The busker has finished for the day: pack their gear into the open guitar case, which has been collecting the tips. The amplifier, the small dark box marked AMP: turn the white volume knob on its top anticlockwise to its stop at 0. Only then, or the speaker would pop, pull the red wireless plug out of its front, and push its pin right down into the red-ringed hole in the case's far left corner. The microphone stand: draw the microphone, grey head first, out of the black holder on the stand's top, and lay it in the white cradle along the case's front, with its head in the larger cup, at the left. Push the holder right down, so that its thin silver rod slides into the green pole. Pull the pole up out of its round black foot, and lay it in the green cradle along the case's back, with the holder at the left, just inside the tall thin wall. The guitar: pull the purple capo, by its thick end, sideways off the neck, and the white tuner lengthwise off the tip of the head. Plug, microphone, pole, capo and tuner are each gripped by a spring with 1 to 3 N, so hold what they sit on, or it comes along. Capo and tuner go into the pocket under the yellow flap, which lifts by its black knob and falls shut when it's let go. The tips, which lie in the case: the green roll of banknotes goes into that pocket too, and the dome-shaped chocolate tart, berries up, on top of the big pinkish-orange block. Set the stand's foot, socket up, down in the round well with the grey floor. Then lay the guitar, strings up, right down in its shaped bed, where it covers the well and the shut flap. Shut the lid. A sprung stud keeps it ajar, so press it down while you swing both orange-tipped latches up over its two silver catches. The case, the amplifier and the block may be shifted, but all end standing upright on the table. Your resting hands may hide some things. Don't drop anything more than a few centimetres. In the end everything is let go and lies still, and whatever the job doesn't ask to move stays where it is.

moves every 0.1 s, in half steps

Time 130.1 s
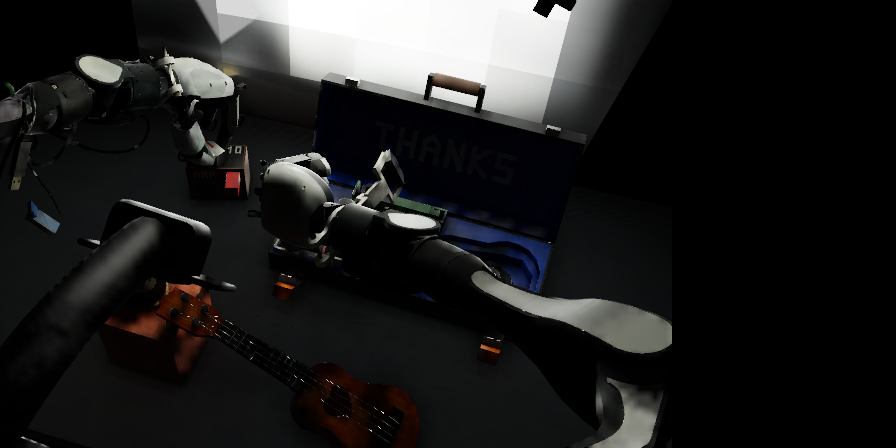C551 R494711430503591540408487537035 L458720460529593475550507586015

R430502518517488494500 L508506482496510500490
R426500520519486493500 L508506482496510500490
R430500518517488494500 L508506482496510500490
R425504518519486493500 L508506482496510501490
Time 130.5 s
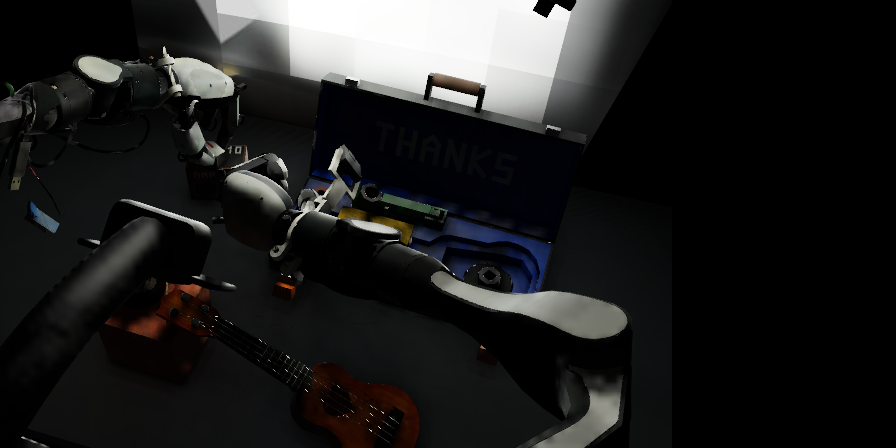C551 R482712434505585553404489527035 L458720460528593475551507586015

R422506519521484492500 L508506482494510502490
R427510517517486494500 L508506482496510501490
R436524516517486494500 L508506482496512501490
R447532518519486493500 L509506479496510500490
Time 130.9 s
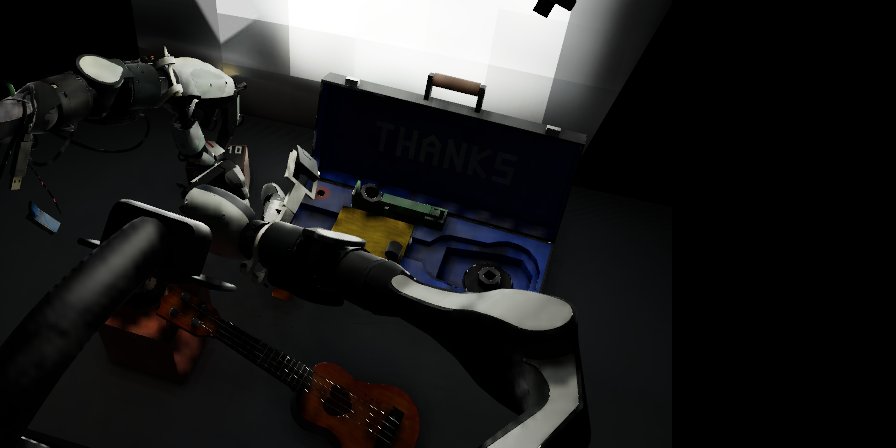C551 R470715437504576565401493515035 L458720460528593475551507586015

R457536517515488494500 L508506482496510500490
R471526513511494496500 L508506482496510500490
R480516516509494496500 L508506482496510501490
R485514517507494497500 L508506482496510501490
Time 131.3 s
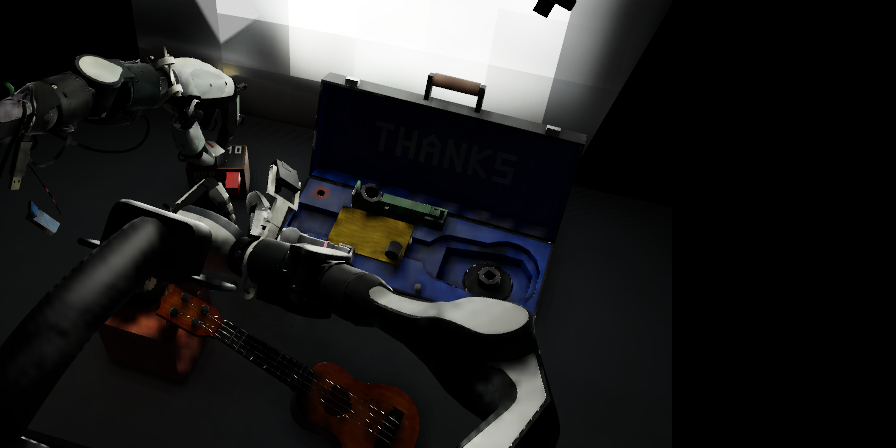C551 R465721438504571571400497508035 L458720460528593475551507586015

R490512519507496497500 L508506482496510500490
R493512516507498497500 L508506482496510500490
R492510514506496500500 L508506482496510500490
R492508514504496500500 L508506482496510501490
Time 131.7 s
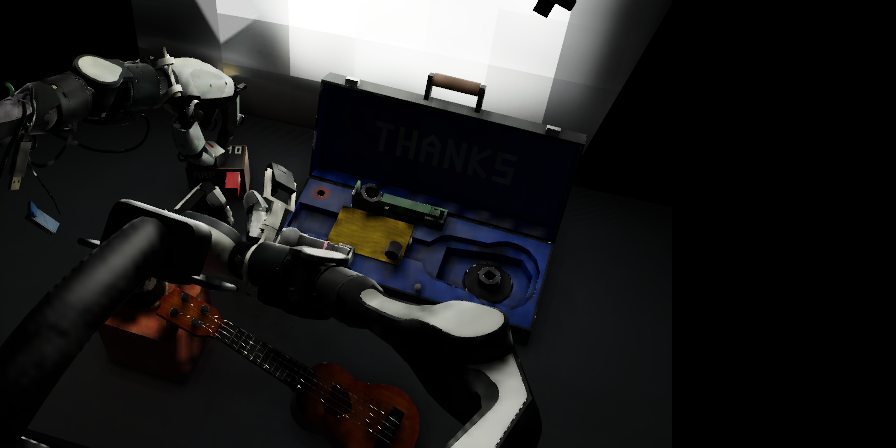C551 R463724441503567574400499505035 L458720460528593475551507586015

R495506515506498498500 L510506481494510502490
R494506513506498498500 L508506482496510501490
R495502508 L508506482496510501490
R496498506 L507506480496510500490
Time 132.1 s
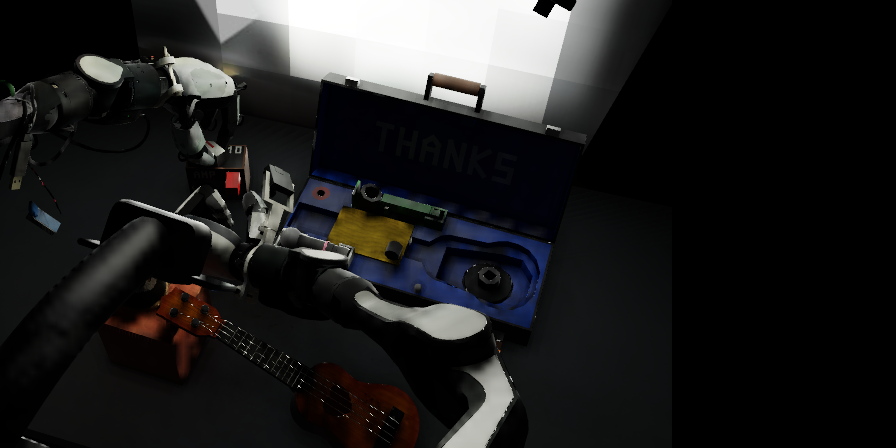C551 R463726442503566575400500504035 L458720460528593475551508586015

R498492505 L508506482496510500490
R498492505 L508506482496510500490
R498492505 L508506482496510500490
R500492504 L508506482496510500490
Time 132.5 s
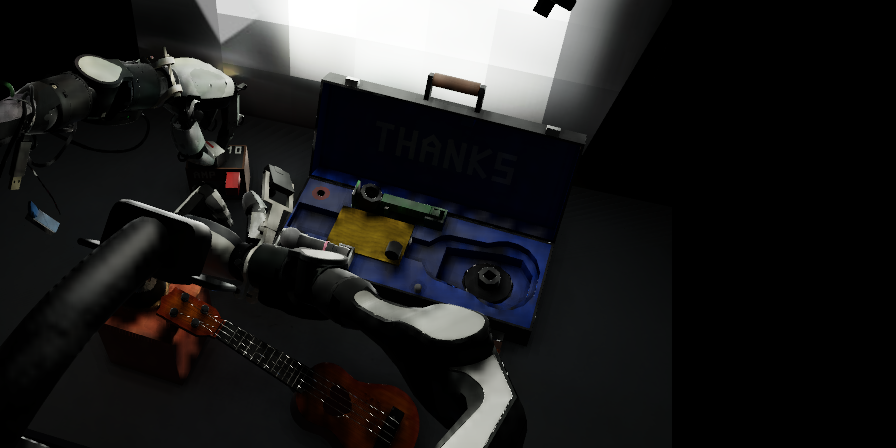C551 R463726442503566575400500504035 L458720460528593475551507586015

R499494503 L508506482496510501490
R499496503 L508506482496508501490
R501496502 L508506482496510501490
R501496502 L508506482496510500490
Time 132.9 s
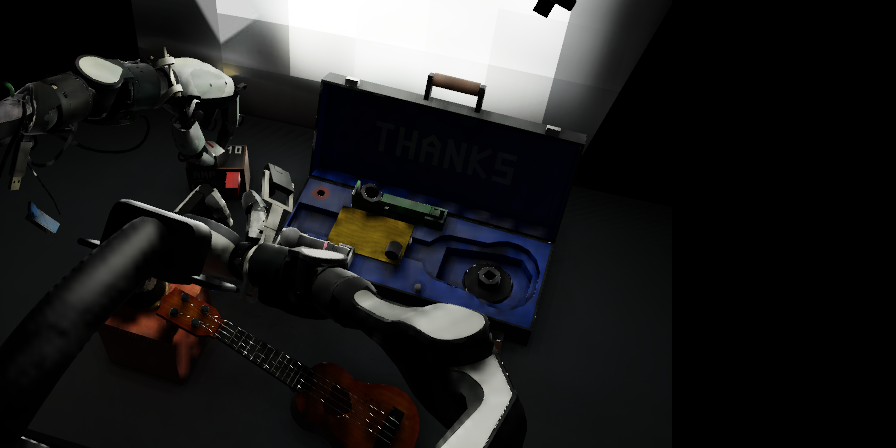C551 R463726442503566575400500504035 L458720460528593475551507586015

L508506482496510500490
L508506482496510500490
L508506482494510502490
R499502515 L508506482494510502490
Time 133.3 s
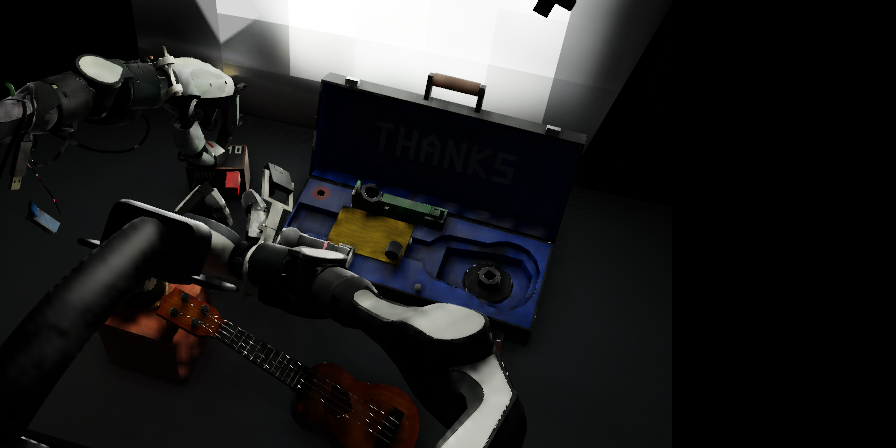C551 R463726443502566575400500503035 L458720460529593475550508586015

R501504530501500502500 L508506482496512501490
R502504538 L507506480496512501490
R502508538 L508506482496510500490
R499506524 L508506482496510500490
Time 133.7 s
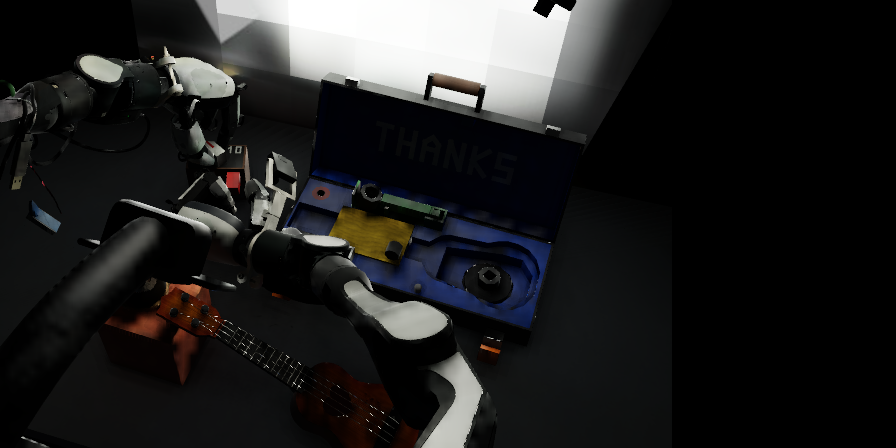C551 R463727449502565576400499504035 L458720460528593475551508586015

R497504510 L508506482496510500490
R498500501502498499473 L508506482496510501490
R496500500500498500473 L508506482496508501490
R500502500500500500482 L508506482496510501490
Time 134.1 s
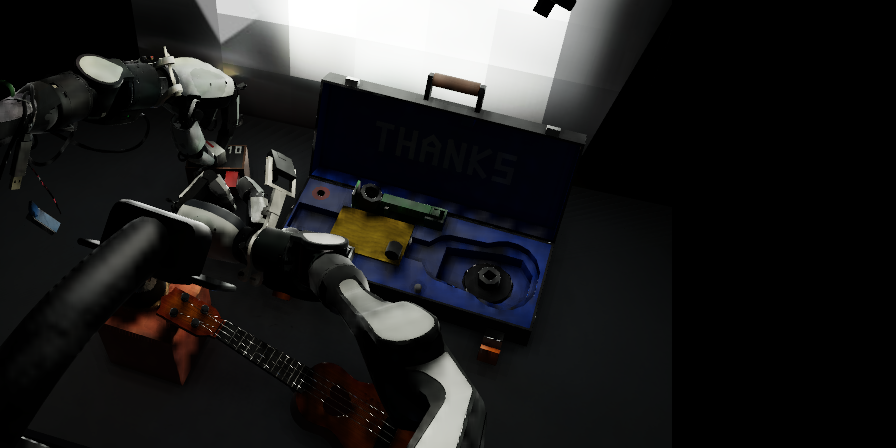C551 R463727450502565576400499503017 L458720460528593475550508586015

R500502500500500500493 L507506480496510500490
R500502500500500500493 L509506479496510500490
R500502500500500500493 L509506479496510500490
L509506479496510500490
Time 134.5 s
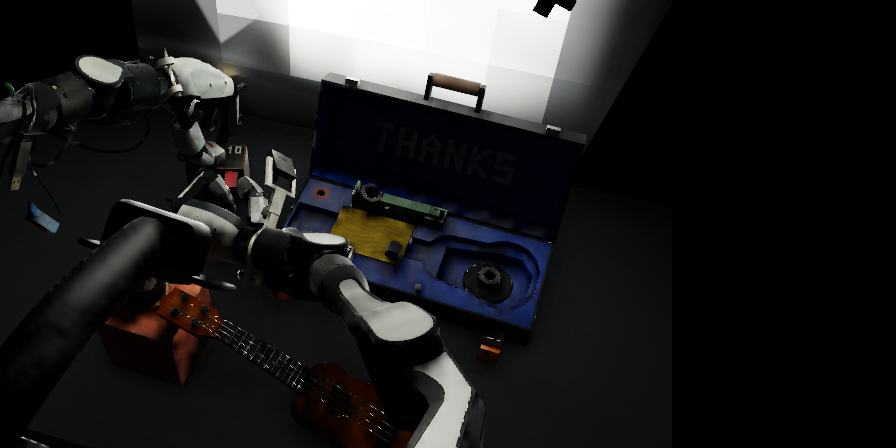C551 R463727450501565576400499503016 L458720460528593476550507586015

L510506481494510500490
R504504488 L510506481494510500490
R507506478 L508506482496512501490
R505504481 L509506479496510500490
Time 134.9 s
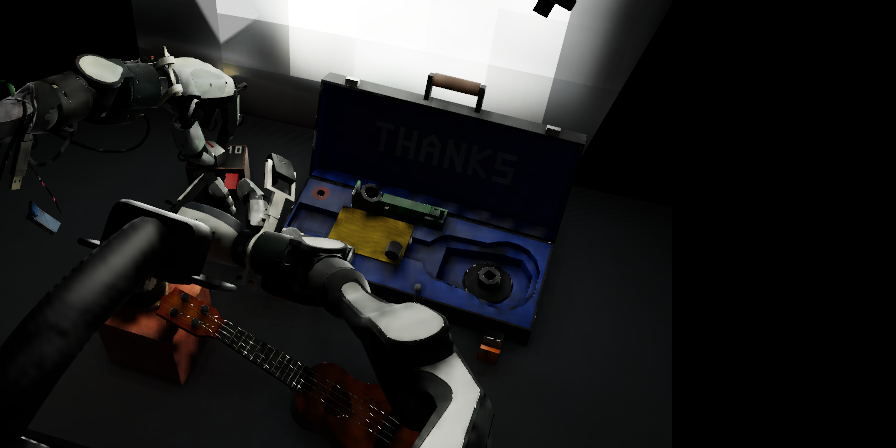C551 R463727448502564576400499504016 L458720460528593475551508586015

R505504481 L508506482496510500490
R505502481 L508506482496510500490
R505504479 L508506482496510501490
R506504487 L508506482496510501490
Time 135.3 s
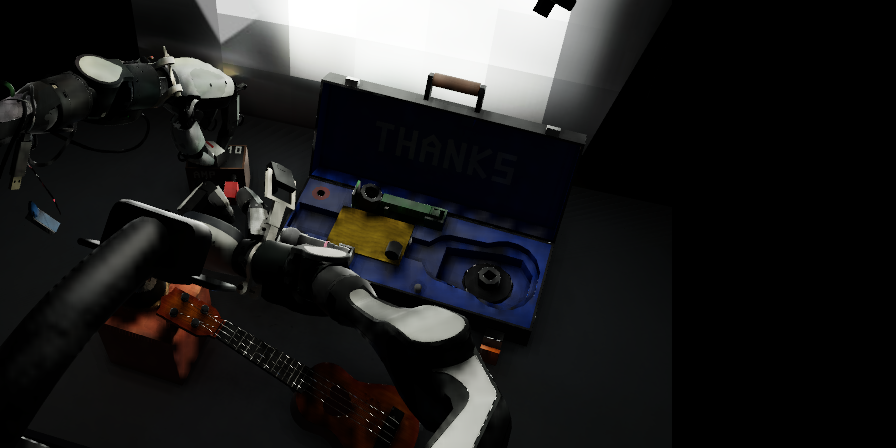C551 R463727444501565576400499503016 L458720460528593475551507586015

R505504490 L508506482496510501490
R504500488 L508506482496510500490
R505500485 L508506482496510500490
R503502486 L508506482496510500490
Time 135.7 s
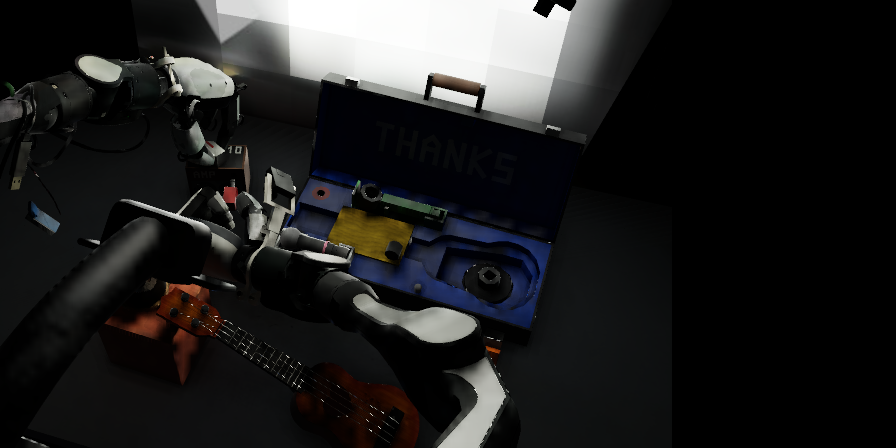C551 R463727442501565576400499503016 L458720460528593475551507586015

R505502492 L508506482496510501490
R506500498 L508506482496510501490
R504498500 L510506481496510501490
R504498500 L510506481496510500490
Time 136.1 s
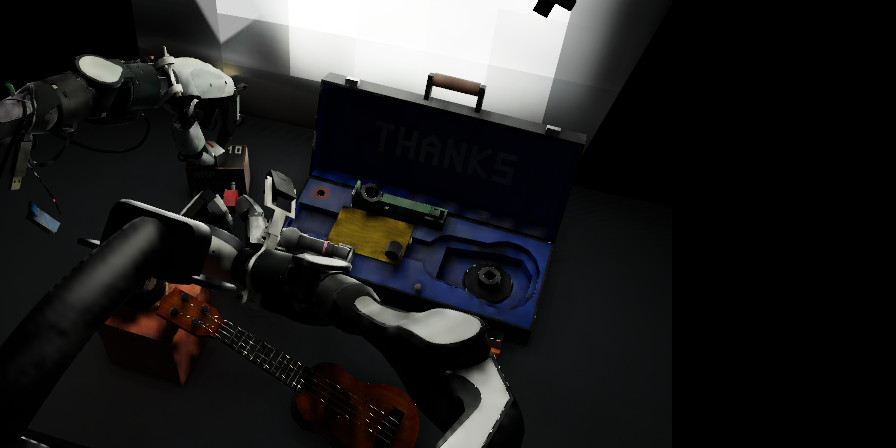C551 R463728441501565576400499503016 L458720460528593475551507586015

R504500500 L508506482496510500490
L508506482496510500490
L508506482496510501490
L508506482494510502490
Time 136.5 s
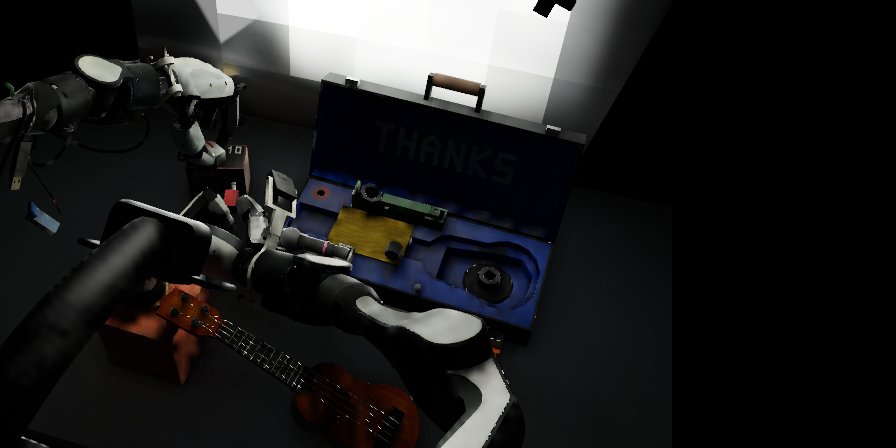C551 R463727442502565576400499503016 L458720460528593475551507586015

R507488495498508505490 L505504490498504501490
R513474491494512511490 L502502499500502500490
R513474489488518520490 L503496497499502498524
R511474496486522525490 L503492497500504500524
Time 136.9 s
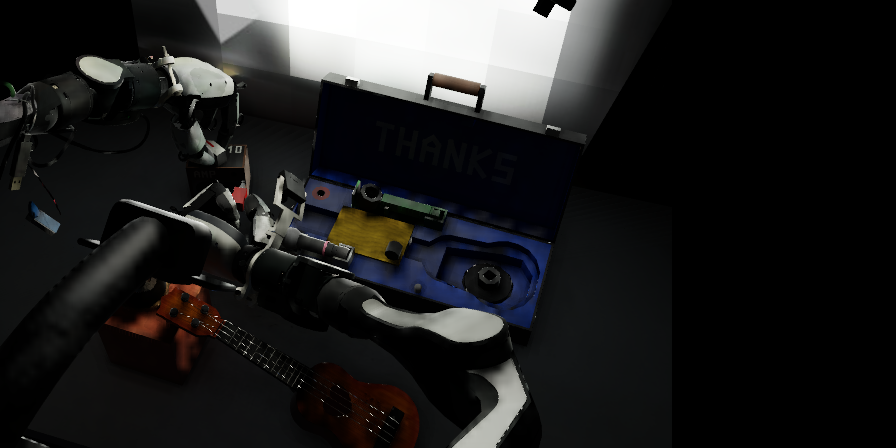C551 R466725440503568573401492512016 L458720460529593476550507586016

R506478498484522525490 L502488495500504500518
R502478499484522525490 L502480495497504499511
R504480500485522527490 L502462493497506497508
R506480504485522527490 L500444496499508498506
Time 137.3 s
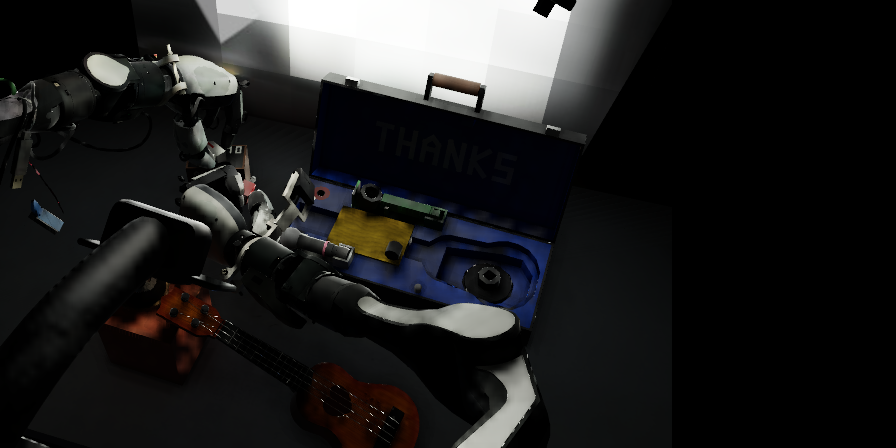C551 R468721441502576565408476531016 L459719459528593476549508587028

R510484505484524525490 L496434500499506498505
R512486504484524525490 L490434502500504500505
R510486505485522527490 L487458501500504500505
R512486504487522528490 L489480498
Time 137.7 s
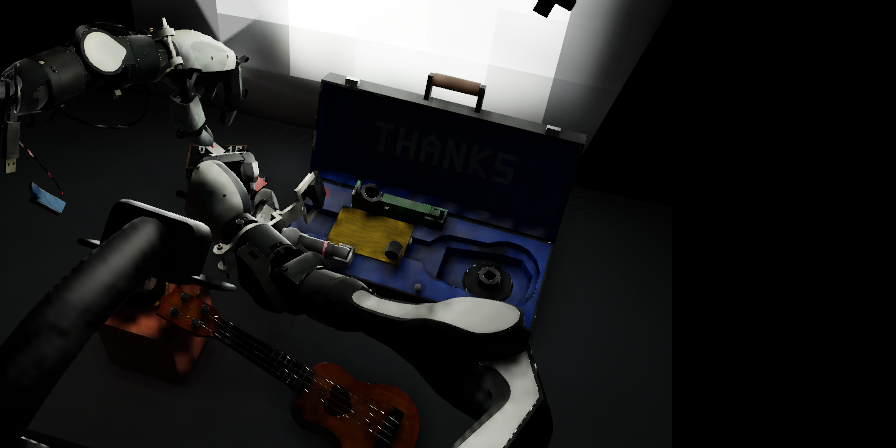C551 R472719442497584554422464552016 L460709461528593478550505586029

R513484506487524527490 L489494494
R516486507487524527490 L493496492494504500500
R514486508487524527490 L493496492494502500500
R516486507489524526490 L491496493
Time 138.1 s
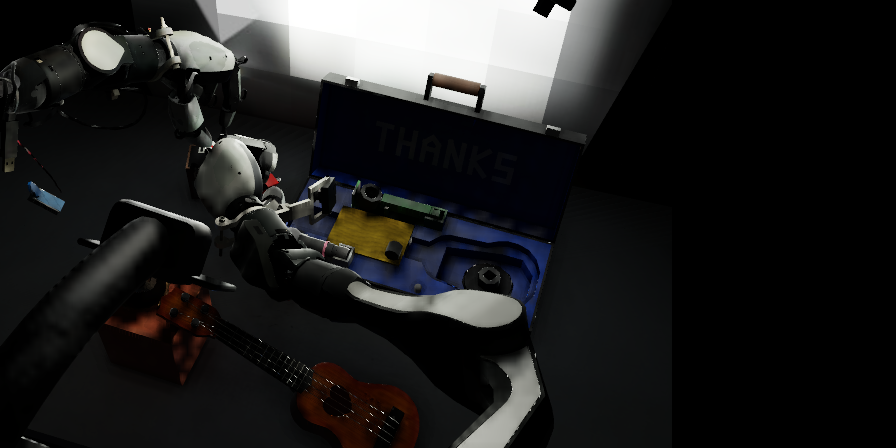C551 R476718443490588546441458568016 L459708460529593476551507586030

R516488507487524527490 L492496497
R516488507487524527490 L495498498
R516488509487524527490
R519488510489524526490
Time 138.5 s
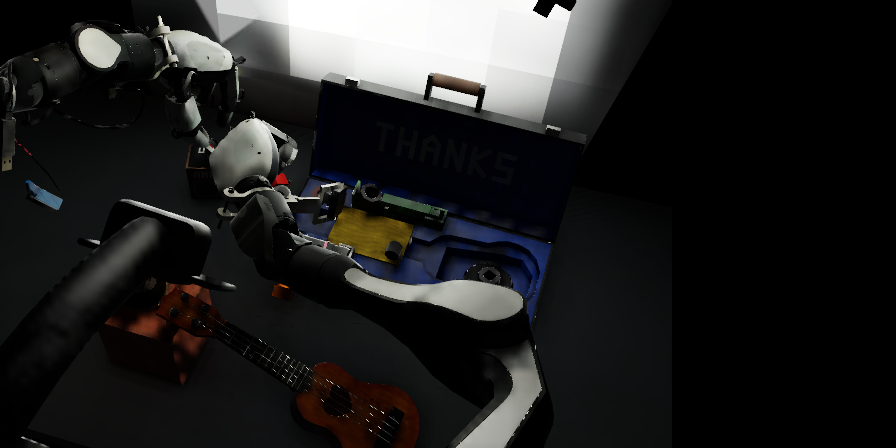C551 R480717444481590539462457582016 L459708459528593475551508585030

R517490511489524526490
R517490511487526527490
R519490510486526525490
R517488511486524525490
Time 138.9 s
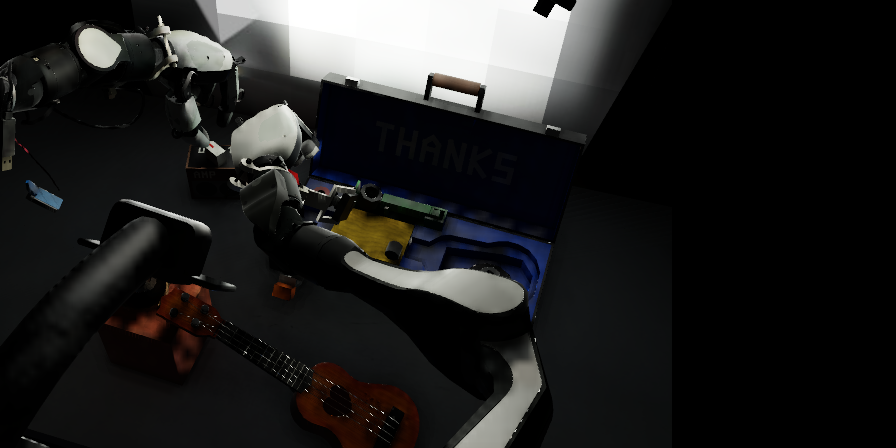C551 R484717445471590533485461591016 L459708459528593475551508585030

R514490509487524527490
R517490511489526526490
R520492512488526524490
R520492512486526525490
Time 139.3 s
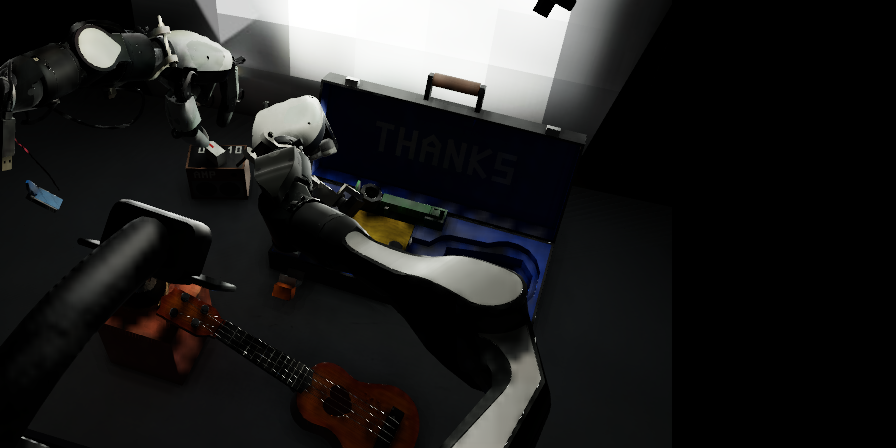C551 R487716446460587530508471595016 L459708459528593475551508585030

R520492512486526525490
R521490511487526527490
R521492511487526527490
R523494510488526524490
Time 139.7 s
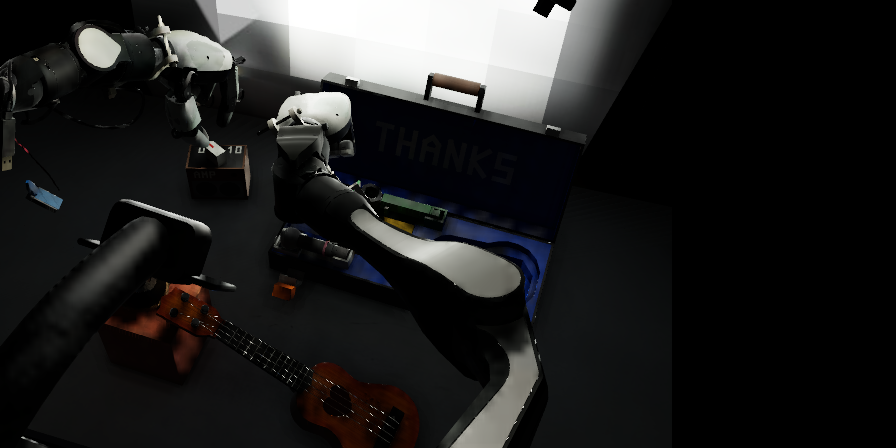C551 R491716447451582529527483595016 L459708459528593475551508585030

R516494509494516513490
R512496508494514511490
R509500507489516517490
R509498507491514516490
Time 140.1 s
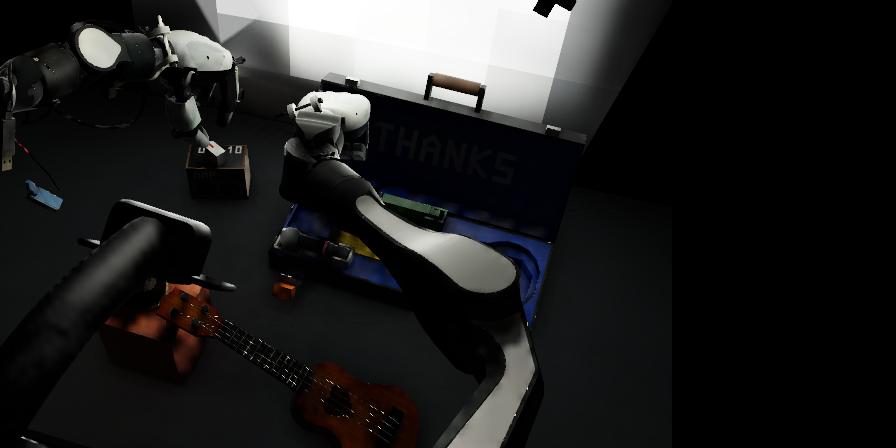C551 R494716448444578529541495591016 L459708459528593475551508585030

R507502508495514515490
R502508506495514515490
R499512503492514514490
R497508503497508508490
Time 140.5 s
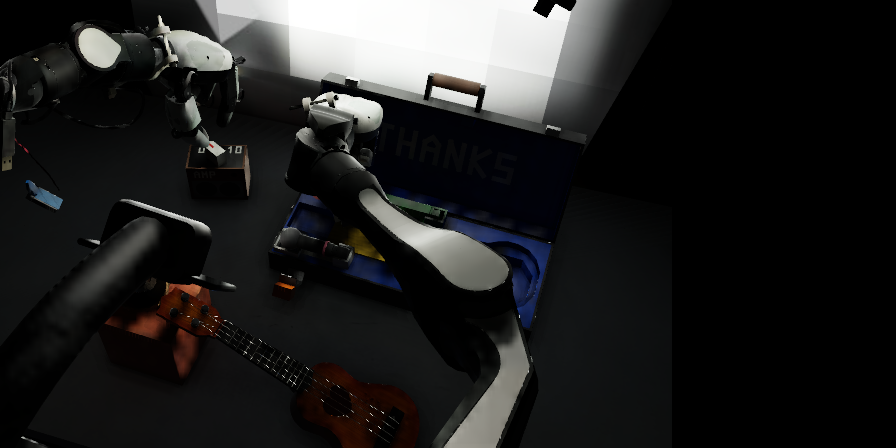C551 R495718448440574531548502588016 L459708459528593475551508585030

R497502503
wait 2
R496498501
R496498501
hold
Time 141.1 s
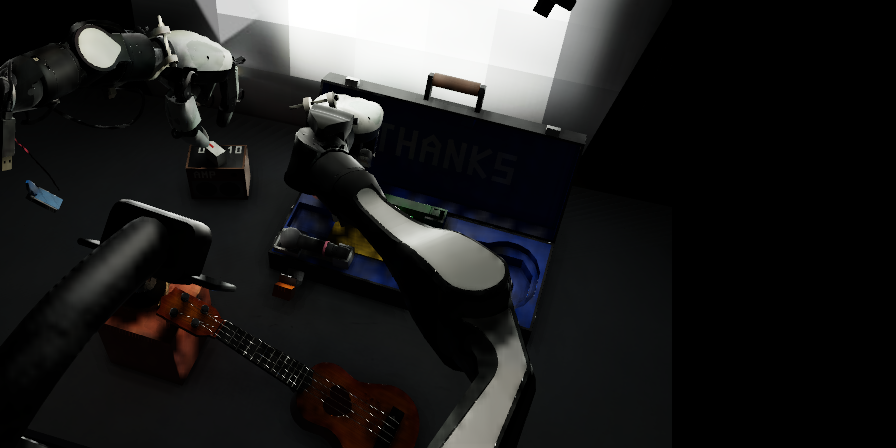C551 R495718449440573532549503587016 L459708459528593475551508585030

hold
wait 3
R504512500
R507526502499498498490
R504522500
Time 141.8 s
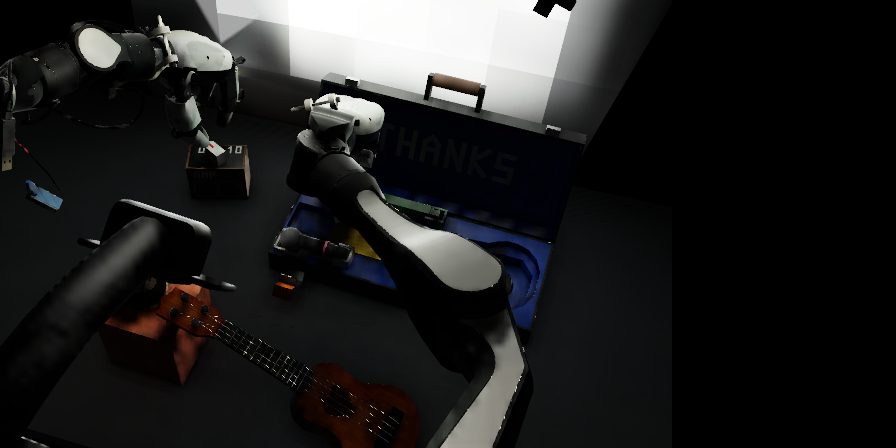C551 R496720449440573532549502587016 L459708459528593475551508585030

R502520495
R502516493
R500516496
R498514501
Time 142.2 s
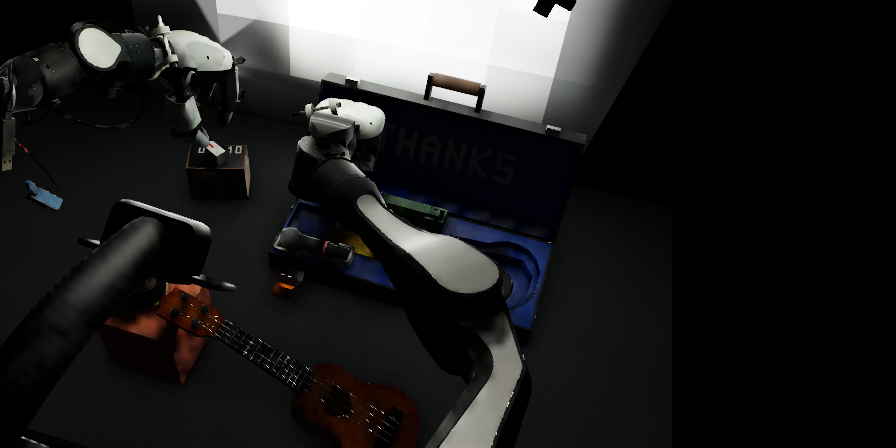C551 R496721449440573532549501587016 L459708459528593475551508585030

R496518501
R496520501
R498522501
R498520501
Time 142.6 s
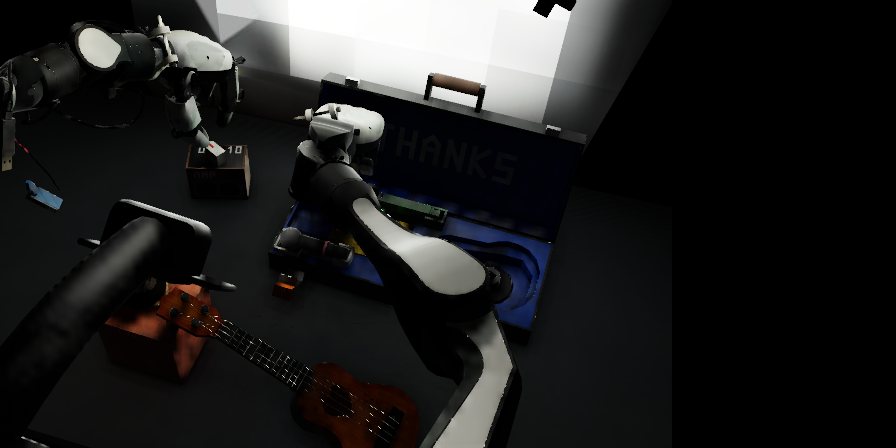C551 R496724450440574532549502587016 L459708459528593475551508585030

R501516502
R500508500
hold
R499504498
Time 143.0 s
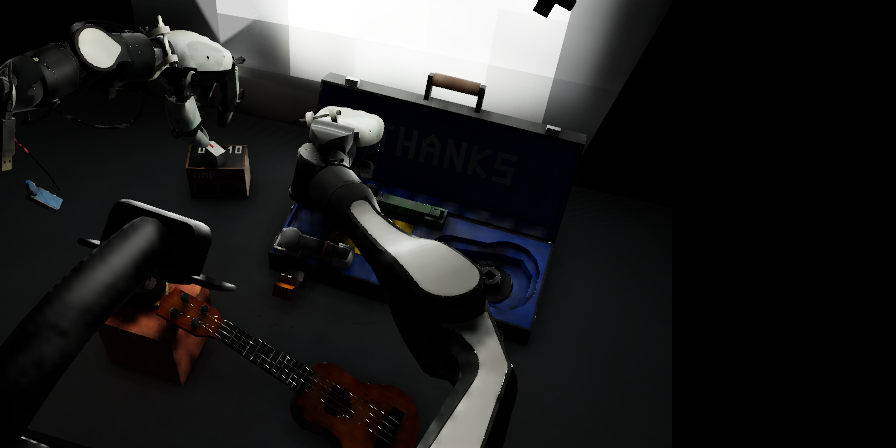C551 R496725450440574531549502587016 L459708459528593475551508585030

R499504498
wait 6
R500502500498500501518
R500502500498500501518
R500502500500500500514
R501498502500500500509
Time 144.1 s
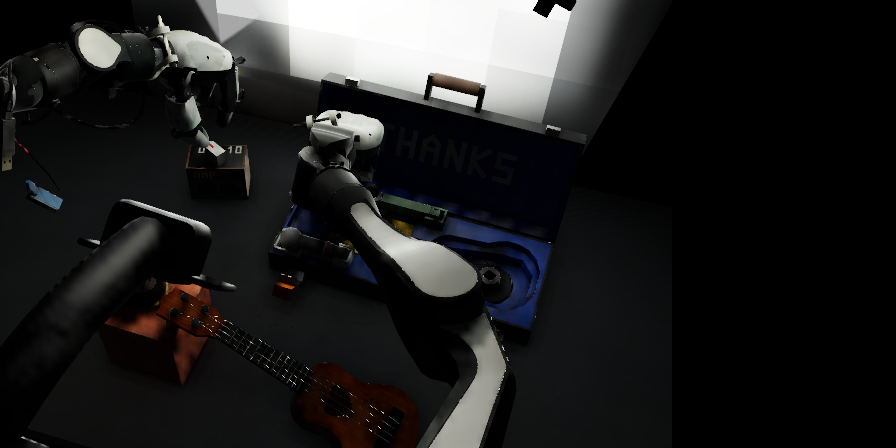C551 R496727450440574531549503587023 L459708459528593475551508585030

R501494502500500500507
R501494502500500500506
R501494502502500499505
R501496502
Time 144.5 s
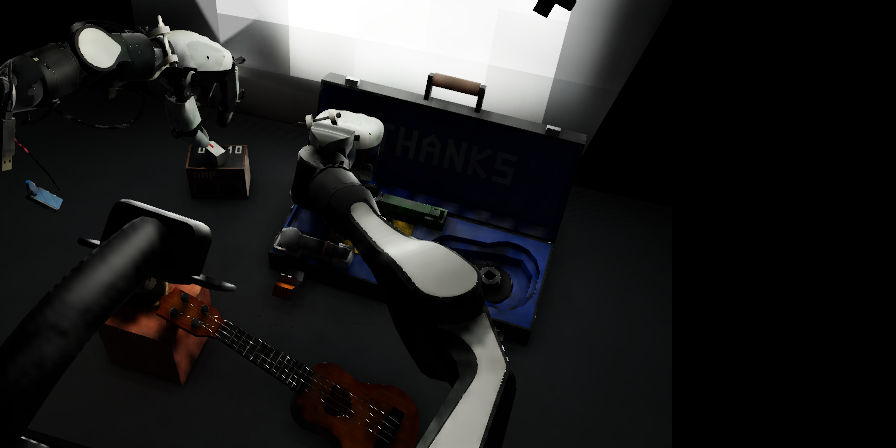C551 R496727450440574531549503587025 L459708459528593475551508585030

hold
hold
R508482499
R515466499
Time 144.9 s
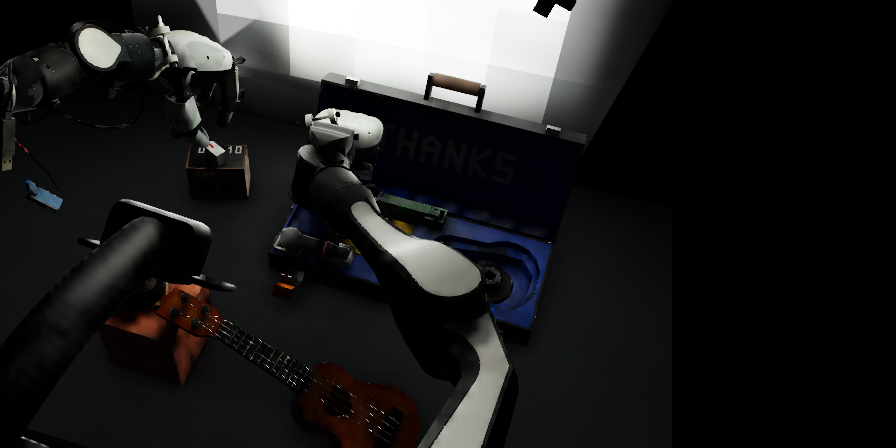C551 R496725449440574530548503588025 L459708459528593475551508585030

R520452484
R523450470
R521464445
R518476429
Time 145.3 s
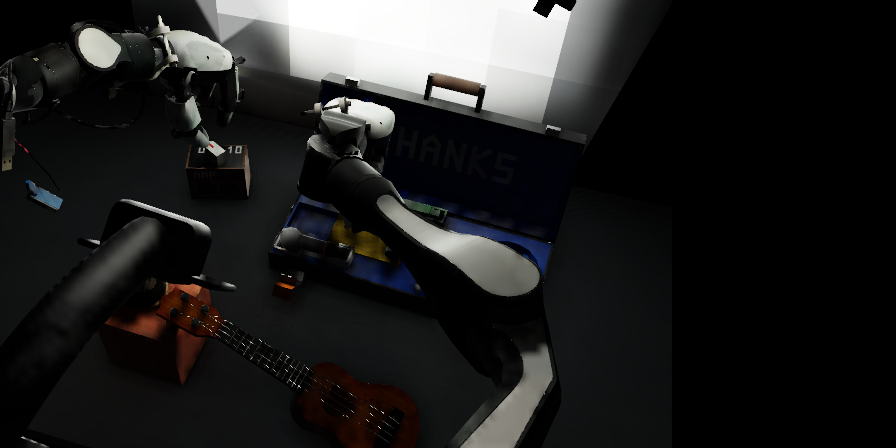C551 R499717445440574532549502587025 L459708459528593475551508585030

R514482424502498499500
R513488422
R512494420500496500500
R513496416
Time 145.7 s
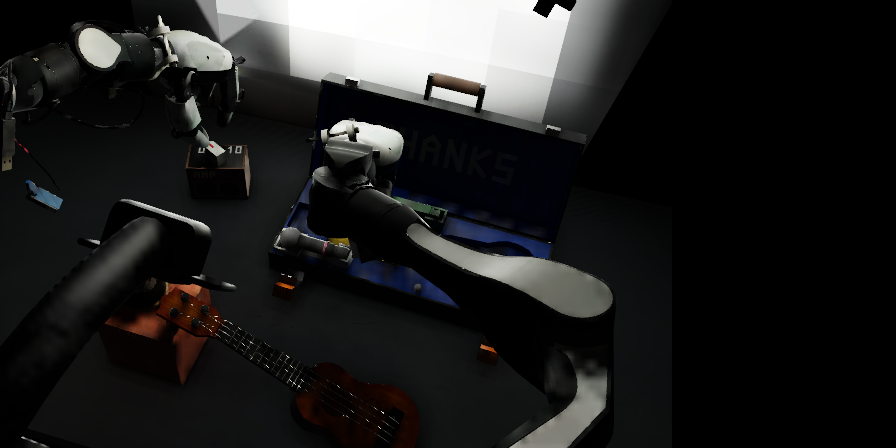C551 R500714431440573532548501588025 L459708459528593475551508585030

R511498444
R510498447
R510494436502498499500
R508496420
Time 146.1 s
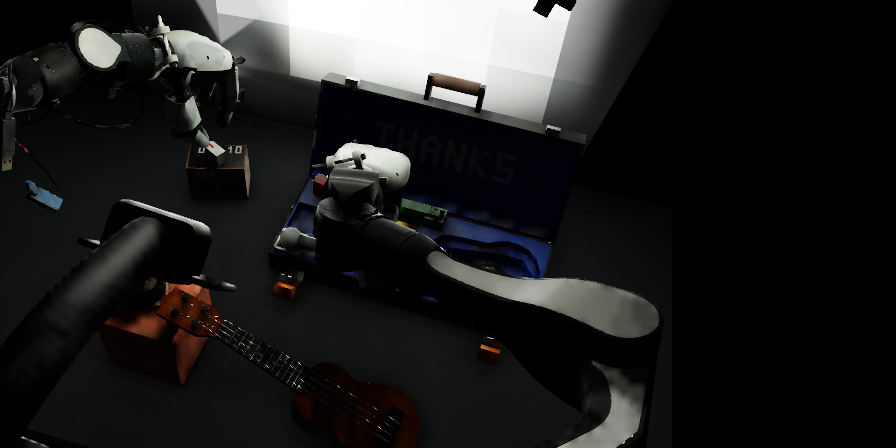C551 R502713420439573532547501588025 L459708459528593475551508585030

R508498415499498498540
R507500418499498498540
R505500419500498500540
R505502419500498500540
